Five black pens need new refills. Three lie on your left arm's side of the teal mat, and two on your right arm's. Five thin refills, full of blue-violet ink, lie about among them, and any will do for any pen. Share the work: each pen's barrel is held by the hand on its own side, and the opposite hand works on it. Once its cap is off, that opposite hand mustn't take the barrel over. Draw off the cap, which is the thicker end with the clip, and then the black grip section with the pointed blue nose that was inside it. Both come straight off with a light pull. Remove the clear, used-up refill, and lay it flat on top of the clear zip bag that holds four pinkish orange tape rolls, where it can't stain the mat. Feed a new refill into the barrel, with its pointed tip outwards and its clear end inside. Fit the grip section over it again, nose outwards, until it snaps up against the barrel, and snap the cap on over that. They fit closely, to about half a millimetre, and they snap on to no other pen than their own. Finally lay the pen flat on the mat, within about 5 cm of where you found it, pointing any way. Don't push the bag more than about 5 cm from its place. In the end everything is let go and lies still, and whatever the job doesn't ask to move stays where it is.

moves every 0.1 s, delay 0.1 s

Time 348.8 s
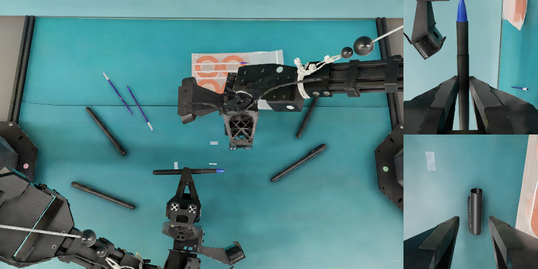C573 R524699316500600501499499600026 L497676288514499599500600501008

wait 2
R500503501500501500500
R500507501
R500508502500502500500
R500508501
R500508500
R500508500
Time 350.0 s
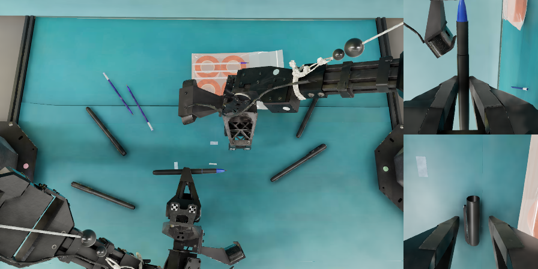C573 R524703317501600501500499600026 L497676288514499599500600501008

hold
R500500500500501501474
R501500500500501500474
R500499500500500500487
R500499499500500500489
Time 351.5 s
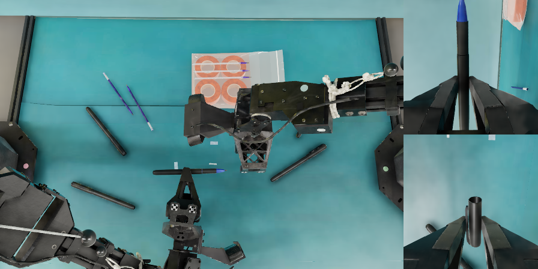C573 R528684299500600501499499600012 L497676288514499599500600501008

R494483466
R487485480
R489490490
R493495495
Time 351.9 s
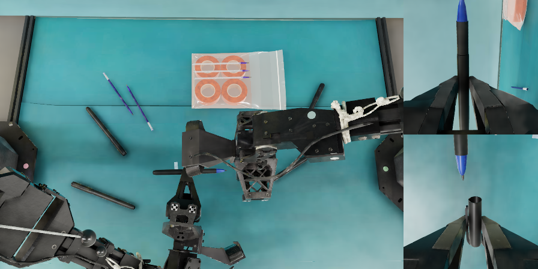C573 R527679288500600501497499600012 L497676288514499599500600501008

R495497495
R496497495
R496497495
R496497495
R497498496
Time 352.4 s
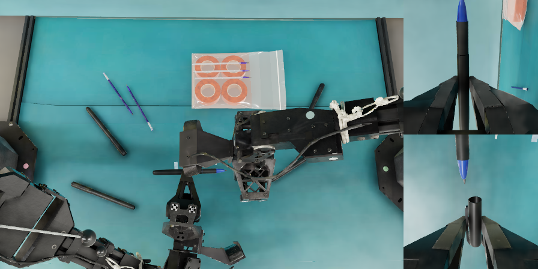C573 R526679288500600501497499600012 L497676288514499599500600501008

R498499498
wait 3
R498499499
R498500499
R498500499
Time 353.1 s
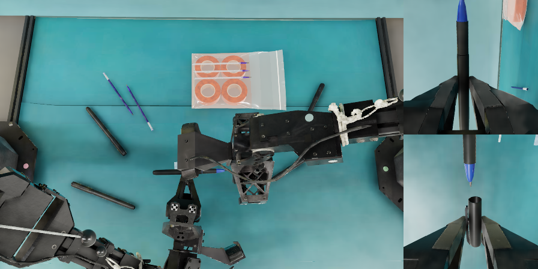C573 R525678287500600501496499600012 L497676288514499599500600501008

R497500498
R497500498
R497499498
R495499498
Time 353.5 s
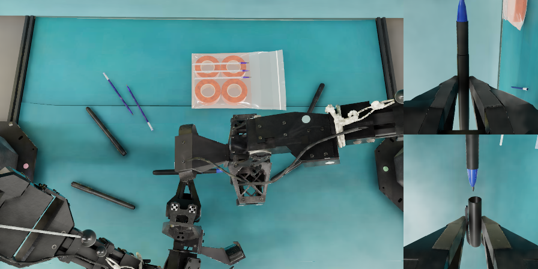C573 R524678286500600501496499600012 L497676288514499599500600501008

R495501499
R493501499
R492500500
R493500500
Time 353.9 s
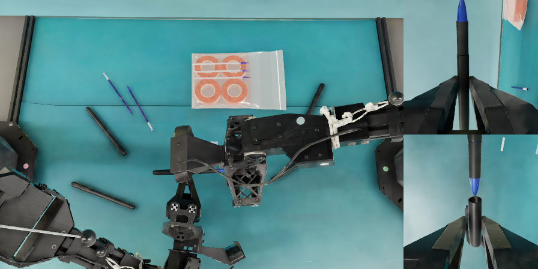C573 R522679286500600501496499600012 L497676288514499599500600501008

R493500500
R493500500
R494500500
R496499500
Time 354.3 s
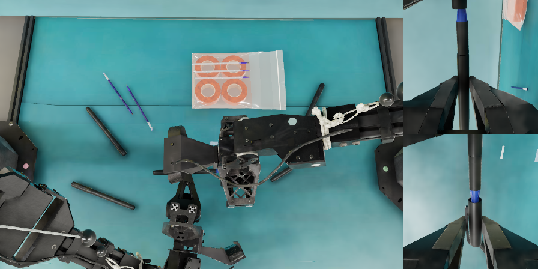C573 R519679286500600501496499600012 L497676288514499599500600501008

hold
hold
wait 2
R497499500
R495501501
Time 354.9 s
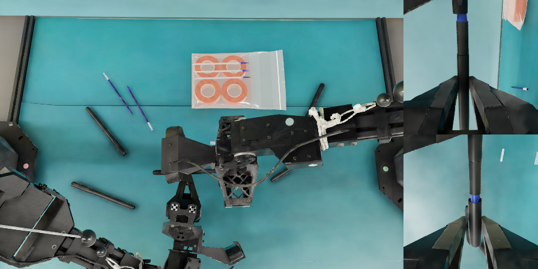C573 R519679286500600501496499600012 L497676288514499599500600501008

R493501500
R492500500
R494500500
R493500500
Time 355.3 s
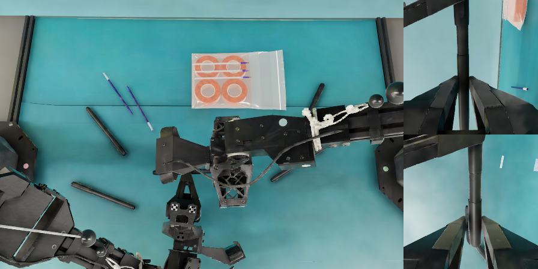C573 R516679286500600501496499600012 L497676288514499599500600501008

R493501500
R493499500
R494500501
R492499500
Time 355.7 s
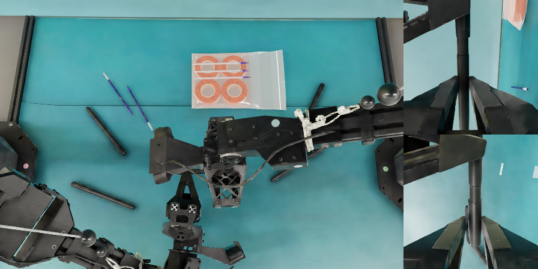C573 R514679285500600501496499600012 L497676288514499599500600501008

R494499500
R493500500
R492499500
R492499500
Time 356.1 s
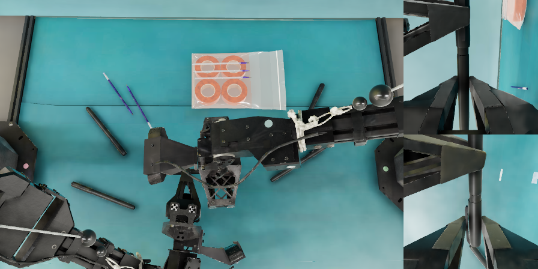C573 R512679285500600501496499600012 L497677288513500599500600501008

R496499500
R496499500
R497499500
R497499500
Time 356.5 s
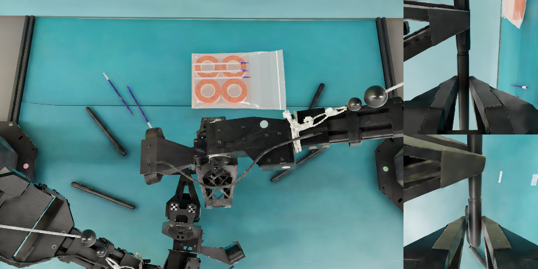C573 R511679286501600501496499600012 L497677288513500599500600500008

R497499500
R496498500
R497499500
R497499500
R497499500
R497499500
R497499500
R497499500
R498498500500500502515
R500499500500500501515
R509493501500501501512
R520488500 L498501500
R540485502 L491497492496499497493
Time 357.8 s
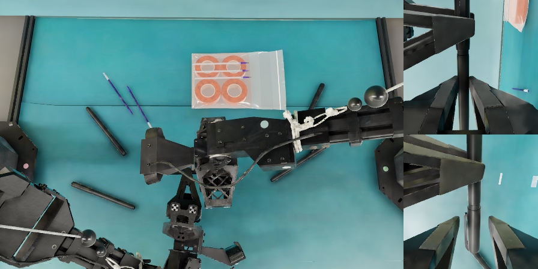C573 R512679286500600501497499600025 L498676287514499599500600501008

R554484503 L484493485493498494492
R550491504501514501500 L477490477486495485492
R541499505502528501500 L473489471480493478492
R531505506502538500500 L474492473476490474492
